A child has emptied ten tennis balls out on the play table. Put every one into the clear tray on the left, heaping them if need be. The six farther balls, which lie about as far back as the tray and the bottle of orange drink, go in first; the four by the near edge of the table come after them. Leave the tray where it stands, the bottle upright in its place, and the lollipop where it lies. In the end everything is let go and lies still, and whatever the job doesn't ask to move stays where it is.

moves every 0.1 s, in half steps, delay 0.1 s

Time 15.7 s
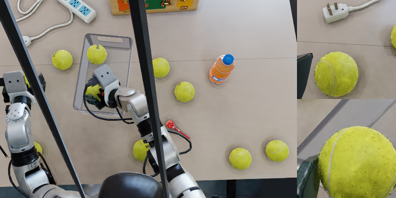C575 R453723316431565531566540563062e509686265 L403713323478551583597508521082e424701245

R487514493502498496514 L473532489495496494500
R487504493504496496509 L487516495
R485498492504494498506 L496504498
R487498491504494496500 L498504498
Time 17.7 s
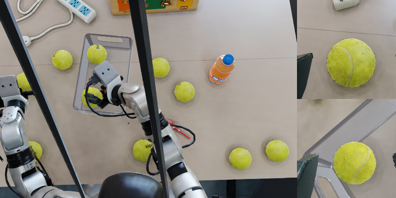C575 R456713316428563530561535571071e512686267 L400717321478553582597506522082e423700244

hold
hold
hold
hold
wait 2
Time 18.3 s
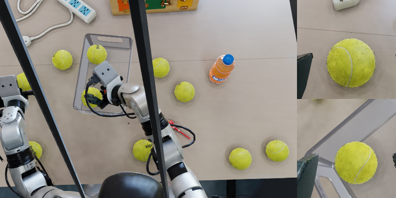C575 R456712316428563530560535571071e512685267 L400717321478553582597506522082e423700244

R504482498502496502500
R506464497504494504500
R516446500508490503512
R522432502513488505512
R545448509517488504506
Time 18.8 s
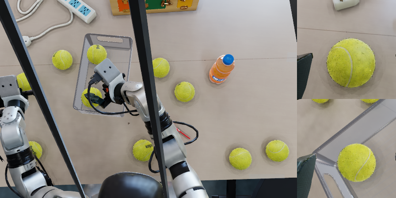C575 R460703317425559529556533576082e517685268 L400717321478553582597506522082e423700244

R562468512519490504500
R560482514518492502500
R558492512516492500500
R564500513514494501500
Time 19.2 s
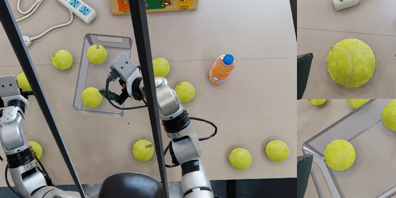C575 R472701319424557532553526581082e526686269 L400717321478553582597506522082e423700244

R570506515514498501500
R570506511514500499500
R569506509514500499500
R571506509512502497500
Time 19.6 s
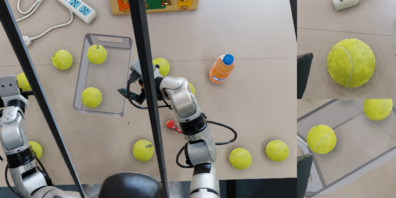C575 R484704321425556535553520582082e535688267 L400717321478553582597506522082e423700244

R573506506512504497500
R577508504512504495500
R577508504512506495500
R577506502511506493500
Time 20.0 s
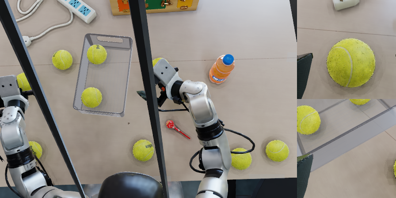C575 R498707321427557538555515582082e544690263 L400717321478553582597506522082e423700244

R579506502509508493500
R581504502509510493500
R579508502509512493500
R576510500507512493500
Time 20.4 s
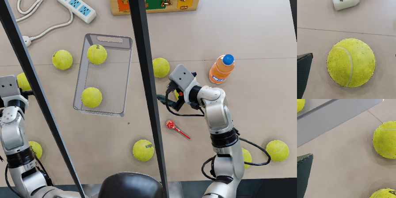C575 R511711319432560543559510580082e551691258 L400717321478553582597506522082e423700244

R570508501507510493500
R557502502507510493500
R543506506508508495500
R537510508506508495500
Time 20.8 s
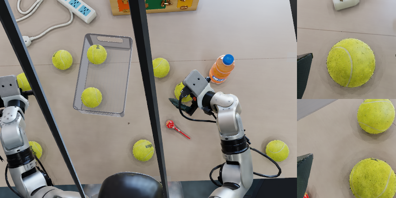C575 R520714318436562546562506578082e556692253 L400717321478553582597506522082e423700244

R535512508504508496500
R533512509504510496500
R529510507504508498500
R529508509504508498500
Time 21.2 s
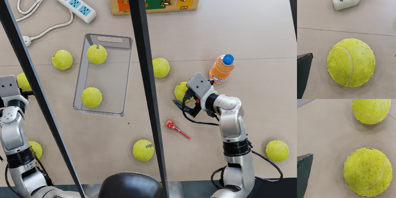C575 R523717317438563547563505578082e557693252 L400717321478553582597506522082e423700244

R529506509504508498500
R531506509504508496500
R529506509504508498500
R525502509502508498500
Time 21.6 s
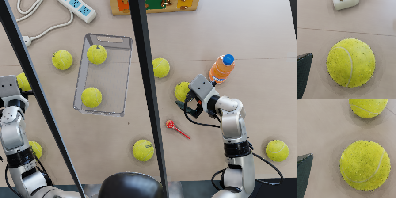C575 R525719318439563548563503577082e557693251 L400717321478553582597506522082e423700244

R519498508502508498500
R517496508502506500500
R515494508504506500500
R515494508504506500500
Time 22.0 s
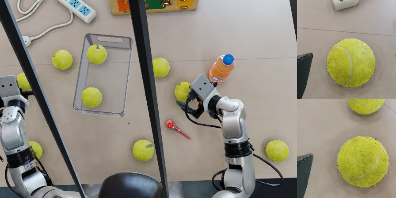C575 R525719318439563548564503577082e557693251 L400717321478553582597506522082e423700244

R515494508504506500500
R513496507
R508498503
R506500501
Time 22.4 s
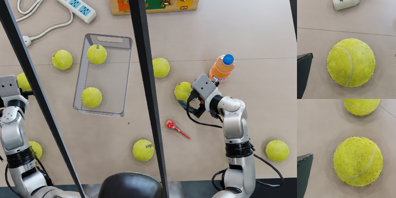C575 R527719318440563550565503576082e557693251 L400717321478553582597506522082e423700244

hold
hold
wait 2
R495528511 L493526511
R488554519 L488552521
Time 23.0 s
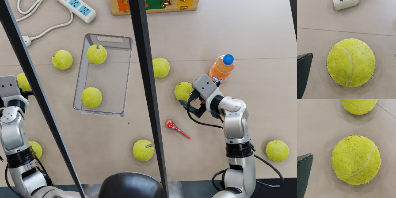C575 R527719319440562551566502575082e556694251 L399718322478553582597505522082e424701245

R484564520 L487560526
R483556514 L488554521
R487538509 L494536515
R487526507 L495526511
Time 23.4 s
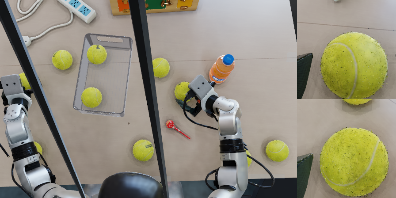C575 R526730322441563551567503575082e553696252 L397727326478553582597505523082e425701248

R488512503500498498462 L499512506498500502462
R490504501500498498462 L500506502500500502462
R490500501500498500477 L502500502500502502476
R490500499500498500483 L502500502500502500483
